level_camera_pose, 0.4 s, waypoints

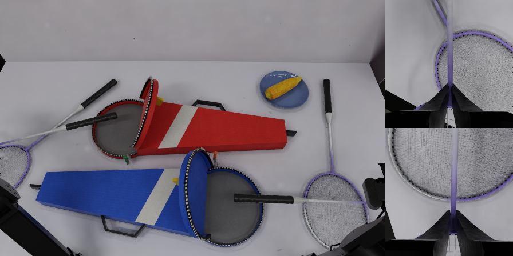R 525 769 223, 2 100 -2, 6 2 100, 8. L -634 766 400, -6 97 25, 33 26 -91, 8. Camera 880, 0 85 52, 100 0 0
R631692306502600498506502600008 L341692350494597525533526409008

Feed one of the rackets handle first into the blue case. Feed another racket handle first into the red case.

R621694306507600498508501600000 L352694352490597523530526408000
